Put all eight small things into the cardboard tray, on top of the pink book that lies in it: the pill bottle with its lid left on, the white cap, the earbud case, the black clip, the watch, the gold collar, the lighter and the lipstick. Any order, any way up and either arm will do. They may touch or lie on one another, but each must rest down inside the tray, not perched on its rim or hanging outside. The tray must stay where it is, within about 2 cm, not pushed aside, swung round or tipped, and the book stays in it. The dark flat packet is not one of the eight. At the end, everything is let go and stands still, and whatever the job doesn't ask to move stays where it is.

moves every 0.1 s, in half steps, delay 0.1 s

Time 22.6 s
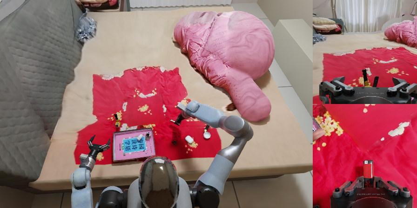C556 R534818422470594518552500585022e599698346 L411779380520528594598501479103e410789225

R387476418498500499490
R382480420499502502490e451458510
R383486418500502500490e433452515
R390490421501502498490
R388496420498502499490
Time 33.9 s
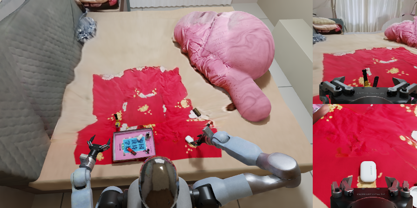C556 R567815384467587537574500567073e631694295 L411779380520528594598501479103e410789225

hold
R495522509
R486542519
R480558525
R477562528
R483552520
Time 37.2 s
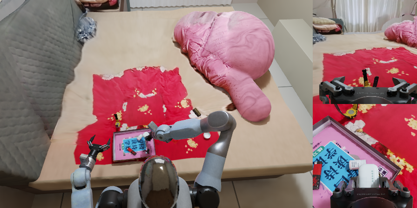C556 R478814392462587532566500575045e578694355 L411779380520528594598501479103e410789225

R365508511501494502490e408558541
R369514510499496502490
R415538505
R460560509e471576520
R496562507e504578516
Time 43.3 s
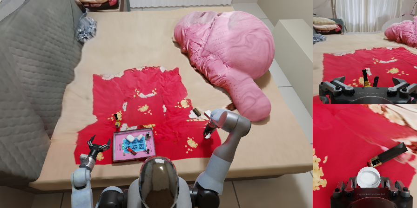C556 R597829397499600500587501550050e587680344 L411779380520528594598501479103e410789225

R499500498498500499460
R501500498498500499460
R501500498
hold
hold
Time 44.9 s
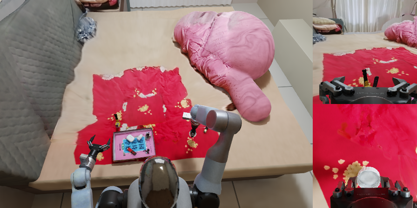C556 R567814394505600498531500595050e570667340 L411779380520528594598501479103e410789225

R396490485499436498490e487498500
R398492484499436496490e507506504
R394494484501438498490
R392496484501436498490
R396498483501436496490e483512516
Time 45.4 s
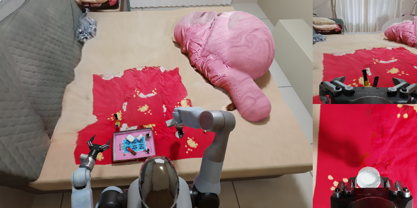C556 R538811391508600503468500595050e563666340 L411779380520528594598501479103e410789225

R400498484501436496490e498522520
R393502482500438500490
R394502484501436498490
R395502487503436497490e476526524
R399504490505438497490e491536531
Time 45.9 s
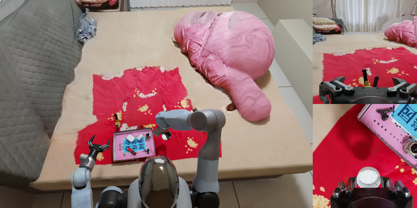C556 R513811388508599510421501562050e555669344 L411779380520528594598501479103e410789225

R393506486502440501490
R393508486502436501490
R396510491504436499490e472540529
R405518490504442499490e485554537
R404526485501446502490
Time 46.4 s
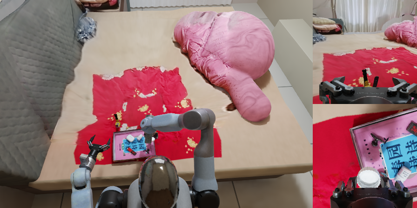C556 R488813386502599517400501509050e549677350 L411779380520528594598501479103e410789225

R440548490500468500490
R474566496500488500490e502578542
R496562499e516572536
R497544497
R496520501499502502515
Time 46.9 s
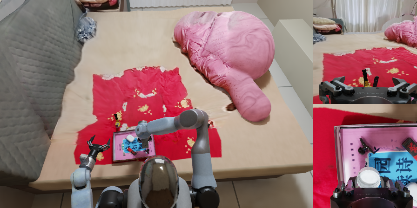C556 R478826384499599517401501489050e547692359 L411779380520528594598501479103e410789225

R497506503500500500515e527538514
R499500504502500501513e528534513
R494500498499502502505
R496500499
R498500499
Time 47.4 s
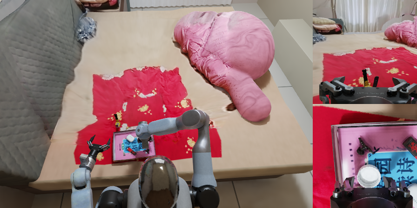C556 R478827385499598517401501489063e551698361 L411779380520528594598501479103e410789225

hold
hold
hold
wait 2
R500478500
R500458500
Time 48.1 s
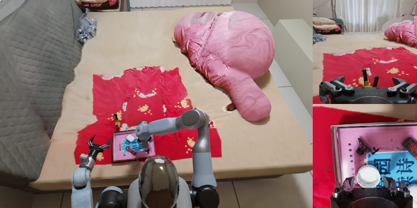C556 R478827385499599517401501489064e552698361 L411779380520528594598501479103e410789225

R522438505499502502500e560492495
R548432508499506502500e586494493
R583456515499518502500
R604478515500526500500
R622494518498532499500
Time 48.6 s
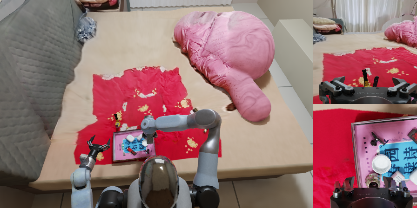C556 R487814388499598518400499496064e565695359 L411779380520528594598501479103e410789225

R621494520498532499500e592500472
R621496520498532499500
R621498520500530500500
R623498521500526500494
R625498523499520498494
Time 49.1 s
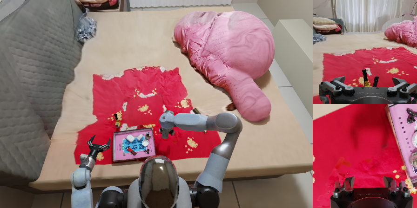C556 R518813394504598517403499524064e588694351 L411779380520528594598501479103e410789225

R626500526499516498492
R627500528500516500495
R629500529500516500494
R627500528500516500500
R627500530500516500495
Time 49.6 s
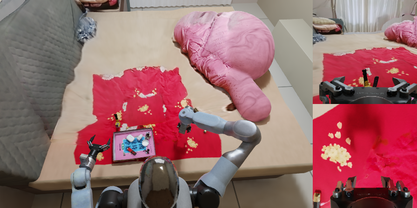C556 R550813400507599515408500538055e607696339 L411779380520528594598501479103e410789225

R629502531500514500500
R629502531502514501500
R629504529502514501500
R617506527500512500500
R607506526500510500500
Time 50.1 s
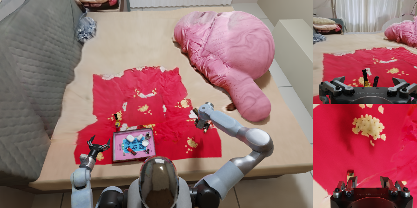C556 R584813408508599515413500550050e620700327 L411779380520528594598501479103e410789225

R578506520500506500500
R557508511
R525506506
R510504501
hold
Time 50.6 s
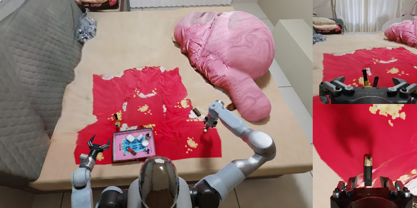C556 R599815412509599515415500553050e622703324 L411779380520528594598501479103e410789225

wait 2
R503520505
R505540510
R510558509500502500500
R510564509
R507552504
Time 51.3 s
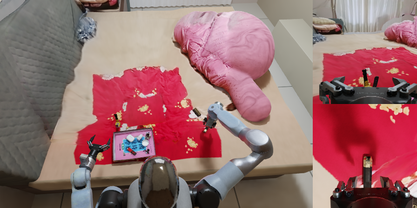C556 R600823414508599515415499553050e621705327 L411779380520528594598501479103e410789225

R505536504
R505516506501500498460
R503506503501500498460
R501500502500502500460
R500500500500502500479
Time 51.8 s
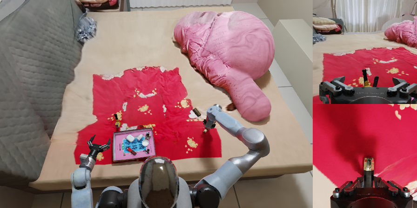C556 R601829414509598515415500553021e620707330 L411779380520528594598501479103e410789225

R500500500500500500481
R500500500500500500481
R498500499500500500481
R490482497500498500490
R485462495500496500490
R446452486499486502490
R411454475499478502490
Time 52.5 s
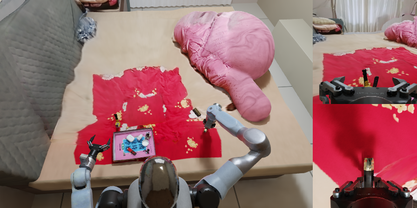C556 R599825413510598514414501551021e620706330 L411779380520528594598501479103e410789225

R383462466499472502490
R375470464502470501490
R374478462500468500490
R372480459500466500490
R374484462500468500490
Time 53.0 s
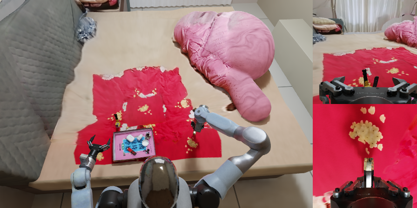C556 R571817405506599516404501529021e616700331 L411779380520528594598501479103e410789225

R376486462500468500490
R376488460499468502490
R375492458499468502490
R375494458500468500490
R375494458500468500490
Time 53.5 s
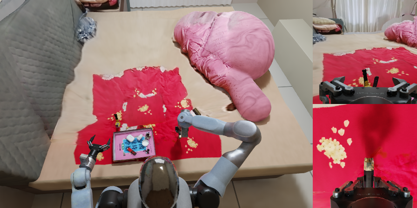C556 R540814396501598517400501502021e605695340 L411779380520528594598501479103e410789225

R374496460499468502490
R376498460499468502490
R377498458500470500490
R377498458500470500490
R376500460500468500490
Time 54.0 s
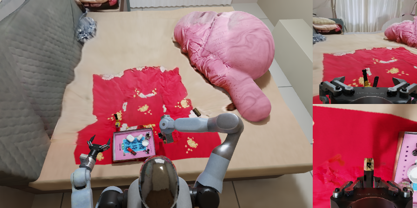C556 R512814387497598517403501477021e589693350 L411779380520528594598501479103e410789225

R377502465499470502490
R377502465499470502490
R378504467500470500490
R382508468500472500490
R388512470499474502490e423546525
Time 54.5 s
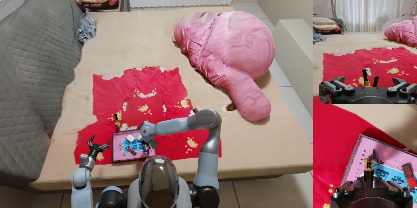C556 R479815376492599515414501449021e564695359 L411779380520528594598501479103e410789225

R431536485499484502490e459568525
R470560495
R496558499
R499542498e505556512
R499520502500500500515e514550510
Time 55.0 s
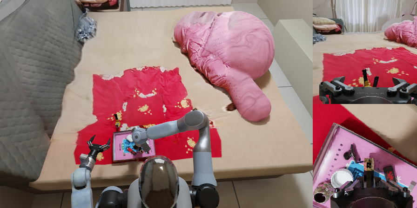C556 R467824373490599514419500441021e554706364 L411779380520528594598501479103e410789225

R498508499500500500515
R497498503502500501513
R498498501500500500505e506510502
Re506510502
hold
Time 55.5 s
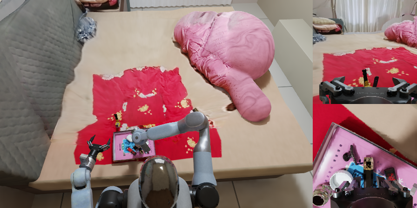C556 R467827372491599514420501441034e556713365 L411779380520528594598501479103e410789225

R501500504
hold
hold
hold
hold
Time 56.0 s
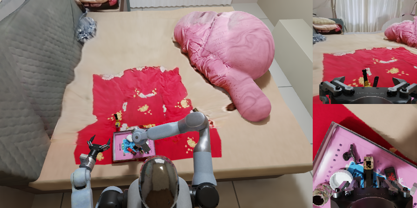C556 R467827373490599514419500441034e556713365 L411779380520528594598501479103e407787226

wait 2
R500476500 L503502505493514502500
R500454500 L505506510486528504500
R522434496501518502500 L500508521475548513500e329388561
R547430491500536500500e555474490 L500514527468564517500e295330596
R562438488500556500500e556480488 L492518533466574529500
R560450483499568502500 L492524533465576531500
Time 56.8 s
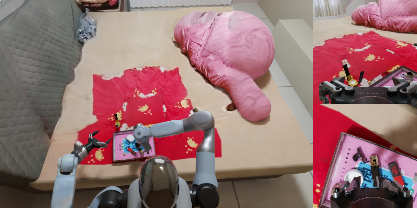C556 R474814373493599516409501458034e563708363 L416781384552547571580501440103e378763242

R568458483500570500500 L493522538470576537493
R569458486500572500500 L488524538475576541493
R579458482500566500500e548448473 L487528536480576546488
R587454483500558500500e557436463 L488534534483576549491
R603454485502550499500 L495532536492576548487
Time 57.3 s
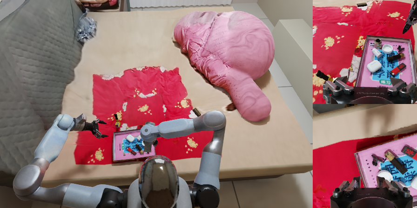C556 R490804370502599516401500515034e574701359 L418784391564574520527503404095e364706288

R608456483501546498500 L500524542501576546491
R611460478498544499500e582446435 L504520543507578544487
R611462479500542500500e580438422 L509518545512578541491
R609466485502536499500 L511518545517578539490
R600476482501528498500 L514516544523578534494e564464545
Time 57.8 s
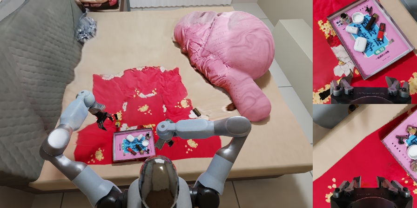C556 R517793367509599514417500556034e594688345 L418790399528595487456501410076e386690323

R574488483498518499500e548472437 L520516546529576530500e542470521
R552498487500510500500e528466448 L516518543531576528500
R529500494 L523518541530570519500
R511502493 L530516540528562513500
R501500496e488476490 L523514534517540505500
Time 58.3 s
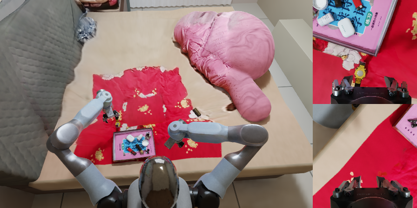C556 R533790364512598513426500568034e606683332 L419795412496600507409499458071e394685329

Re485468489 L519516527508524500500
L509508517504510501500
L505502506
hold
hold
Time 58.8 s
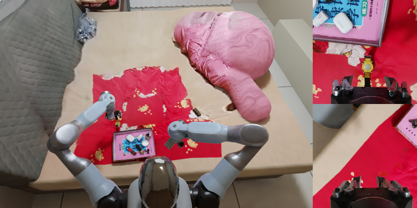C556 R534790364512599513426500567034e605680330 L423797418496599516402499478071e393688330

hold
hold
hold
hold
hold
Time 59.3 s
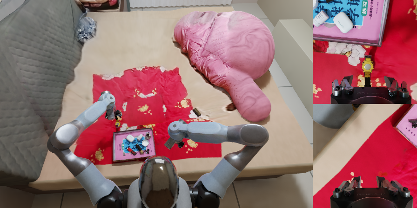C556 R534790364512599513426500567034e604679330 L423797419496599517403499478071e393688330

L499520504
L498540508
L497570511
L497586516
L496596513
L494594513
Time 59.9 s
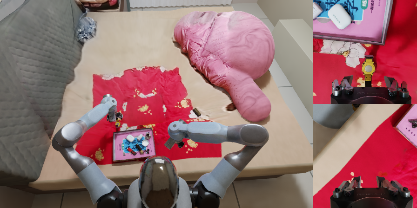C556 R534790364512599513426500567034e604679330 L422811422496598517402500478071e395694335

L495582511
L497570510e521530527
L498550508e519518520
L493536504
L493518502500500500460
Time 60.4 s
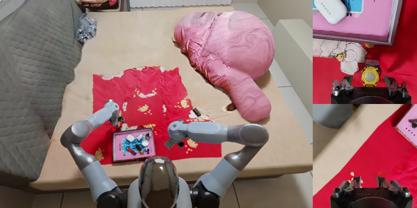C556 R534790364512599513426500567034e604679330 L422828424496599517402500478071e398703342

L498508501500500500460
L498502501500500500460
L498502499500500500460
L498502499500500500460
L498502499500500500460e506494502
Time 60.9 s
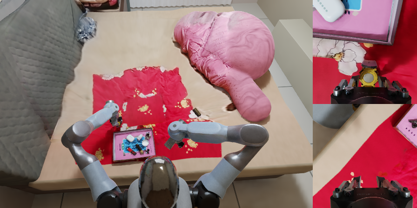C556 R534790364512599513426500567034e604679330 L422829425496599517403500478042e399704342

L498480499
L498460499
L505430476502502501490
L512414454502504501490
L524428415500506500490
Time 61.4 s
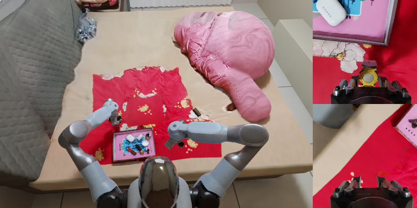C556 R534790364512599513426500567034e604679330 L421823423495598517402499478042e398699340

L532452388500508500490
L536484367499510498490
L538500367499512498490
L534524376498510499490
L532538388498510499490
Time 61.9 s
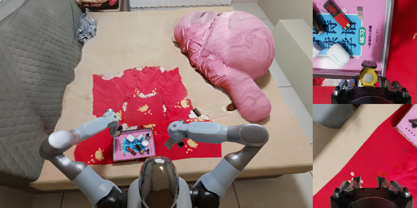C556 R534790364512599513426500567034e604679330 L428813398496598518401499484042e387688323

L523554417496506499490
L515560444
L507552471
L503540484498502499490
L501520496500502500515
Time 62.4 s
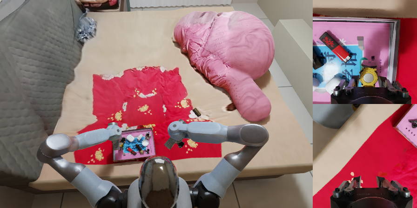C556 R534790364512599513426500567034e604679330 L432824381497598517401499488042e383692321

L499508498500500500515
L500502500500500500514
L500502500500500500505
hold
hold
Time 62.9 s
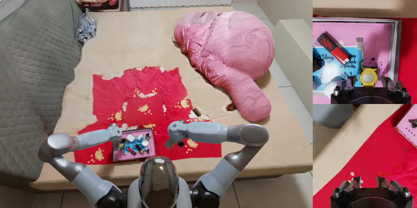C556 R534790364512599513426500567034e604679330 L433827381497598517401499489056e383693322

hold
L496476499
L494452498500498500500
L476426491500476500500
L459412483500456500500
L446410479502444499500
L438414477502438499500
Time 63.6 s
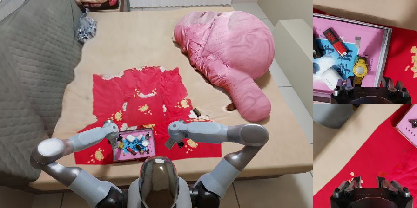C556 R534790364512599513426500567034e604679330 L426813378493599515406499467056e379688312

L426418469502446499500
L416416466502456501500
L413428463502462499500
L414440467502468499500
L435466472501480498500
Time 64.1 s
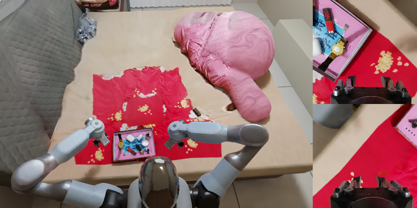C556 R534790364512599513426500567034e604679330 L406793369487598512427498431056e371688289

L453484482502488499500
L476494491e497502474
L495498496e505486491
hold
hold
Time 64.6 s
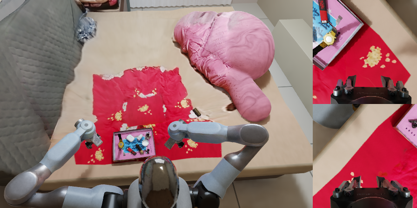C556 R534790364512599513426500567034e604679330 L397790366486598512433499425056e367692280

hold
hold
hold
hold
hold
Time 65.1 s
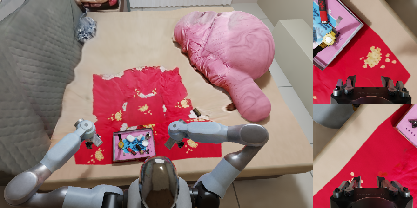C556 R534790364512599513426500567034e604679330 L397790366486598511433499426056e367692280

hold
hold
hold
hold
hold
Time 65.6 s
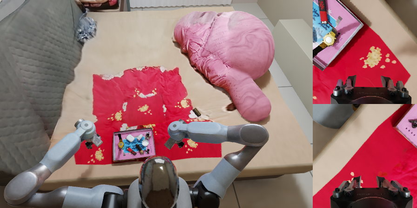C556 R534790364512599513426500567034e604679330 L398790366486598511433499426056e367692280

hold
hold
hold
hold
hold
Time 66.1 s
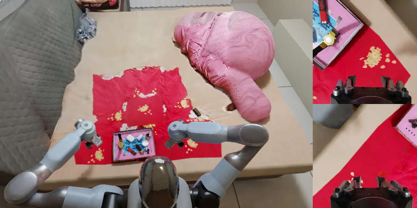C556 R534790364512599513426500567034e604679330 L398790366486598511433499426056e367692280

done
